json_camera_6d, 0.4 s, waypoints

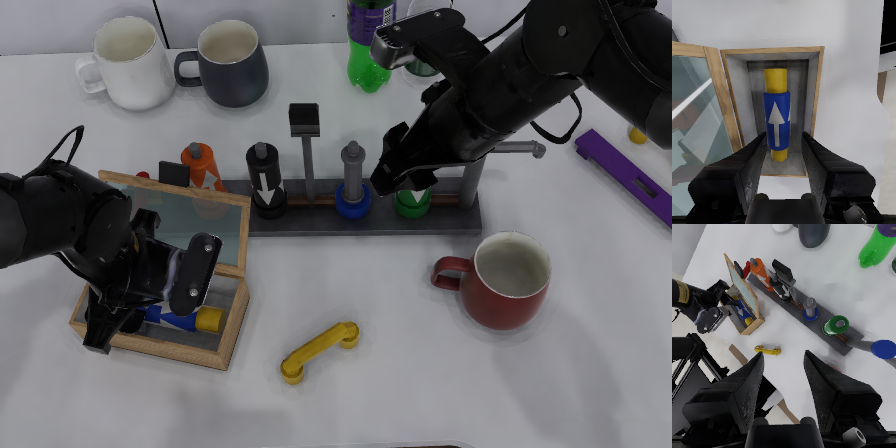R 62 -50 605, -45 35 82, 72 -40 56, 49. L -205 84 719, -2 45 89, -23 87 -44, 42. Camera 719, -2 -50 -86
{"right": {"position": [0.062, -0.050, 0.605], "rotation": [-0.529, -0.846, 0.070, 0.721, -0.404, 0.563], "gripper": 0.049}, "left": {"position": [-0.205, 0.084, 0.719], "rotation": [0.973, 0.215, -0.083, -0.229, 0.868, -0.440], "gripper": 0.042}}

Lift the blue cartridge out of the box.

{"right": {"position": [0.062, -0.050, 0.605], "rotation": [-0.530, -0.845, 0.070, 0.721, -0.405, 0.562], "gripper": 0.050}, "left": {"position": [-0.205, 0.093, 0.751], "rotation": [0.975, 0.209, -0.073, -0.220, 0.881, -0.418], "gripper": 0.043}}
